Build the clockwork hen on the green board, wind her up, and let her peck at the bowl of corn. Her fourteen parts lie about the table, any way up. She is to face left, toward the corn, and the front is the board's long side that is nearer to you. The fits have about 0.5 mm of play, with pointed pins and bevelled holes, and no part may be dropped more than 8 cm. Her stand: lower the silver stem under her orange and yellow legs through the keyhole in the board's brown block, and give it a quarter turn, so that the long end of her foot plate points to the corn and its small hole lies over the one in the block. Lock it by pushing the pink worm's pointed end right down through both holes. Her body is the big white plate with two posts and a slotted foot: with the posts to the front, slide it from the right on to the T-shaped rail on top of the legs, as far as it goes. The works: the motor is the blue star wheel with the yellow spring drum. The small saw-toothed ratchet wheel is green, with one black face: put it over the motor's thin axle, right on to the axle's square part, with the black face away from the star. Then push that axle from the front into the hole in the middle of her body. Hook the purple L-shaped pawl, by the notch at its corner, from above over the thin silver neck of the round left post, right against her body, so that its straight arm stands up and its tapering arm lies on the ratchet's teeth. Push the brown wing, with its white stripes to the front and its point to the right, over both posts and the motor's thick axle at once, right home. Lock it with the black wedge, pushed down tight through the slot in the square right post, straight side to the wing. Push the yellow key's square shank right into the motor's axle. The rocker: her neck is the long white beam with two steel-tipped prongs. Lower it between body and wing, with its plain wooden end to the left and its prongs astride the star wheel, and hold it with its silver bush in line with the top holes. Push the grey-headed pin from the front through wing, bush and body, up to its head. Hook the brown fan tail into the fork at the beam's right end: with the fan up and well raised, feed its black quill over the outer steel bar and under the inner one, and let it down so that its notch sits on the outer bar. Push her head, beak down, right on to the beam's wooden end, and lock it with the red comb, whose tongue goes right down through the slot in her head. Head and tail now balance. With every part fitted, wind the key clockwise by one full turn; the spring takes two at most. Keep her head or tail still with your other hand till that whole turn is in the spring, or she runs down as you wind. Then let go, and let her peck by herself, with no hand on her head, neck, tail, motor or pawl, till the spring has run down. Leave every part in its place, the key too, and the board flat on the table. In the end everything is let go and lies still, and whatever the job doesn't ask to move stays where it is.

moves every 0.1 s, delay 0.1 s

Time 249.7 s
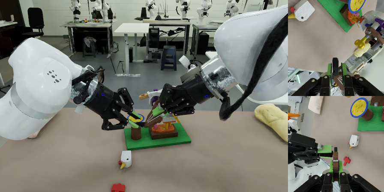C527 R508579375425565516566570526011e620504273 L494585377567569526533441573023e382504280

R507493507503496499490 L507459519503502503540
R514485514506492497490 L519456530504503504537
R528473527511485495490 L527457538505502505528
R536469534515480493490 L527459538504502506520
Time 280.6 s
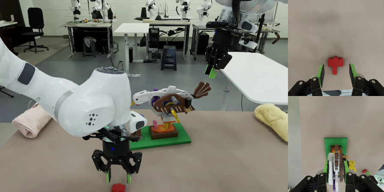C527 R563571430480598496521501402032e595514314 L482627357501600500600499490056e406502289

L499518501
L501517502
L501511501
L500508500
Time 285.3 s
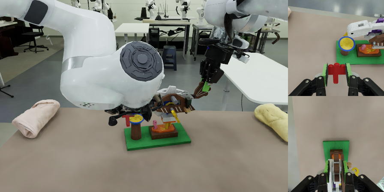C527 R559584429482598497519501402025e594513313 L488583389485564575598499520039e404502279

R500500499500500500481 L511467539531495498490
R500500499500500500489 L511470539531496497490
R500500499500500500489 L510471540532497496490
R500500499500500500489 L511479536529498496490
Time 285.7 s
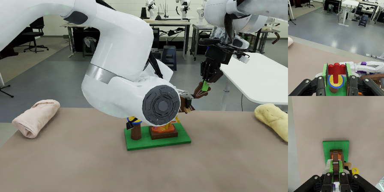C527 R559584429482598497519501402011e594513313 L491568406480525595596484524039e411503286

L511486531525499497490
L508502518513500499490
L507515508504500500490
L503512500
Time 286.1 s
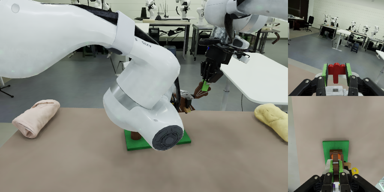C527 R559584429482598497519501402011e594513312 L495565416480498598595475519039e419506297

L501503500
hold
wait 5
L500505501499500499490
L501510501499501498490
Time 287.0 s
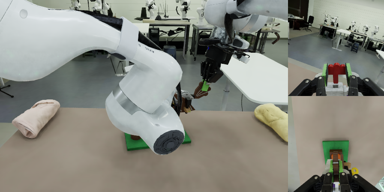C527 R559584429482598497519501402011e594513312 L496567416480498598595475519039e420506298

L501510502
L502508501
L501502501
hold
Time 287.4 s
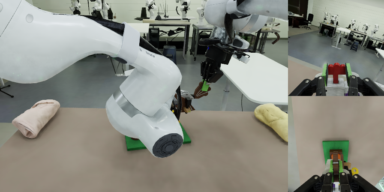C527 R559584429482598497519501402011e594513312 L496571416480499598595474519039e421507299

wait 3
L502501500
L503503500501500500490
L503506500
L503507501
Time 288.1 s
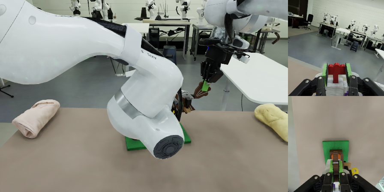C527 R559584429482598497519501402011e594513312 L497571416480498598595474519039e422507300

L503506501
L503505500
L502503500
hold
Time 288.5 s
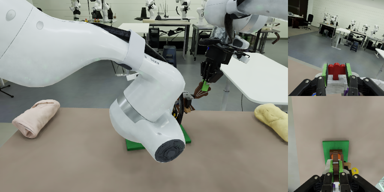C527 R559584429482598497519501402011e594513312 L497574416480498598595474519039e423508302

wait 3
L502504500
L503508500500500501490
L503510499
L503509499
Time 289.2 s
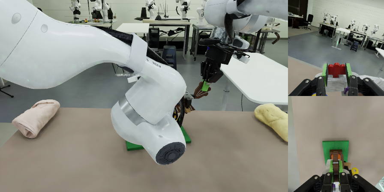C527 R559584429482598497519501402011e594513312 L498576416480498598595474519039e424508303

L502504499
hold
hold
hold
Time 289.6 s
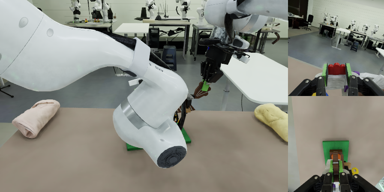C527 R559584429482598497519501402011e594513312 L498577416480498598595474519039e425509304

L500500500
hold
L500500500500500500514
L500500500500500500508
L500500500500500500508
hold
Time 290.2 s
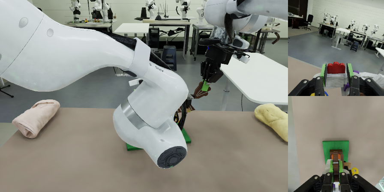C527 R559584429482598497519501402011e594513312 L499577416480498598595474518046e425509304

L498500501
hold
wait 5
L502500491
L504500482
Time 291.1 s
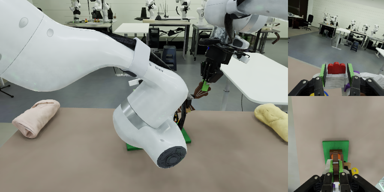C527 R559584429482598497519501402011e594513312 L499577416480498598595474519047e425509303

L510495472498500506527
L514489470497499513527
L522486476495499522524
L527488481494499530516
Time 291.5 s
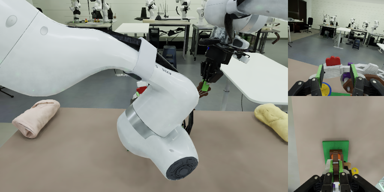C527 R559584429482598497519501402011e594513312 L504575406481498598598489519062e426509301

L530497485493498532507
L530505485493498532500
L530518484493498532500
L529524484493499532500
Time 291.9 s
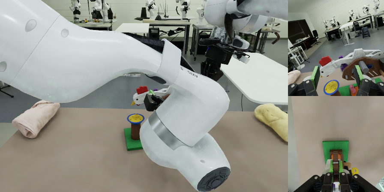C527 R559584429482598497519501402011e594513312 L516575398481498598591538518074e432512303

L530535484493499532500
L531542484494499532500
L526545491495499528500
L522544498496499524500
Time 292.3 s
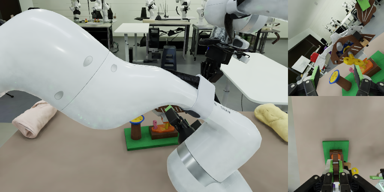C527 R559584429482598497519501402011e594513312 L528591391481498598562577513074e445521309

L510521512497499513500
L501503521499499503500
L497494515
L500498505
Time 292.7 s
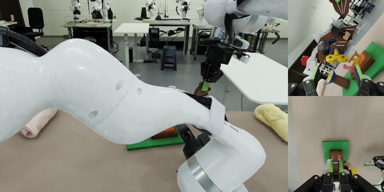C527 R559584429482598497519501402011e594513312 L531599396480498598549586512074e452529313

L502501496
L501500498
hold
hold
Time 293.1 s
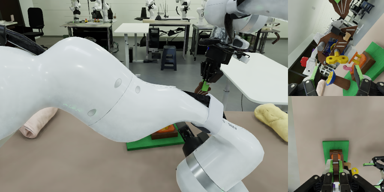C527 R559584429482598497519501402011e594513312 L531599396480498598549587512074e451529313

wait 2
L499500508501500500500
L498500515502500500500
L497501521
L497501519501500501500
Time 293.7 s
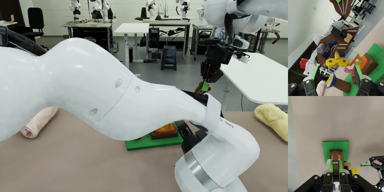C527 R559584429482598497519501402011e594513312 L530599400480497598549586513074e451529314

L498499515
L498499513
L499500508
L500500503
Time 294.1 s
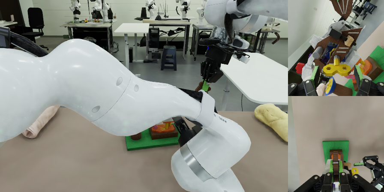C527 R559584429482598497519501402011e594513312 L529599406480496598548587514074e451530316

L501500499500500500460
L500500499500500500460
L499499500500500500460
L499500500500500500460
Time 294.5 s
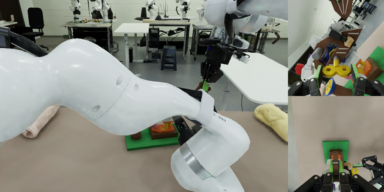C527 R559584429482598497519501402011e594513312 L530599406480496598548587513060e451530316

L499500500500500500460
L499500500500500500460
L499500500500500500460
hold
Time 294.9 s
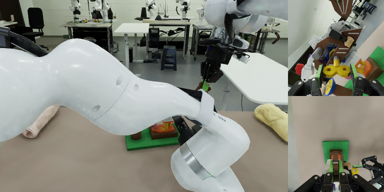C527 R559584429482598497519501402011e594513312 L529599406480496598548587513058e451530316

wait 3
L500500501499499506490
L500500501498499512490
L500500502496499522490
L499500502494498530490
L499499502492498538490
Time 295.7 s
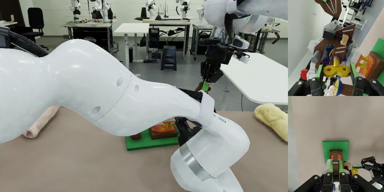C527 R559584429482598497519501402011e594513312 L529599406481496598525596509058e451530316

L499499502491497542490
L499499502491497543490
L500498502491497543490
L500498502491498544490
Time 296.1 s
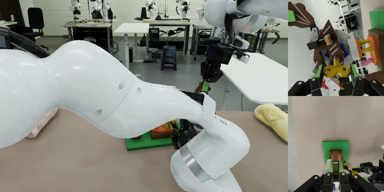C527 R559584429482598497519501402011e594513312 L529599406480496598462592496058e452530314

L500498502491498544490
L501498502492498543490
L501498501492498543490
L502498501491498543490
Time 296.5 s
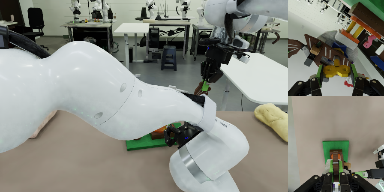C527 R559584429482598497519501402011e594513312 L529600407480495598414548485058e453530313

L502498501491498543490
L502498501491498543490
L502498501491498544490
L502498501491498544490
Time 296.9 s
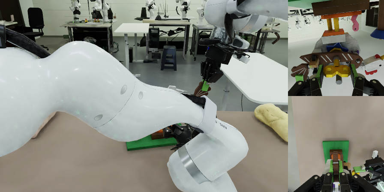C527 R559584429482598497519501402011e594513312 L529600407480495598404482479058e453529311

L502498501491498543490
L502498501491498543490
L503498501490498543490
L503498502490498543490
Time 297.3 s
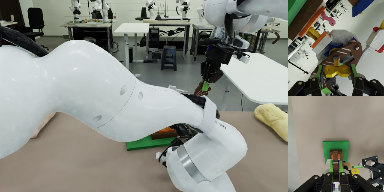C527 R559584429482598497519501402011e594513312 L529599407480495598437424483058e453529310

L502499502490498544490
L502499502491499544490
L502499502491499543490
L502499502492498537490
